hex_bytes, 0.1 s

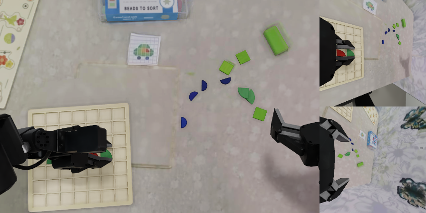R 256 860 202, -14 58 80, 99 1 16, 107. L -121 1051 141, 57 82 2, 3 0 -100, 24. Camera 1085, 0 97 22, 100 0 0

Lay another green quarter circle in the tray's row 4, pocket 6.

8008008008008008000007FA80580B800800800D8E
